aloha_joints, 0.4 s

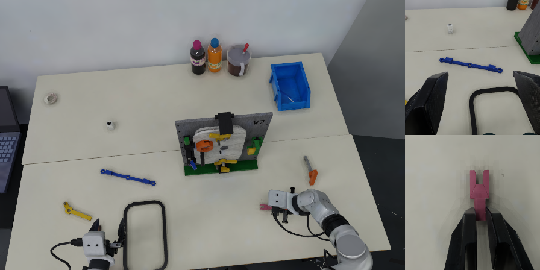R joints -64 -73 89 20 46 -3 49, 286 -207 13, 11 49 -87, 97 -22 0, 9. L joints 31 51 50 -44 -73 43 2, 251 278 180, 94 -8 -33, -8 -100 1, 61. Camera 79 22 1017, 44 -2 -90, -8 -100 -2
[0.535, 0.890, 0.877, -0.767, -1.274, 0.755, 0.034, 0.74, -1.120, -1.269, 1.561, 0.344, 0.806, -0.057, 0.856, 0.11]

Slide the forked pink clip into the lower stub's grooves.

[0.535, 0.890, 0.877, -0.767, -1.274, 0.755, 0.034, 0.75, -1.257, -1.364, 1.553, 0.196, 0.787, 0.052, 0.926, 0.00]
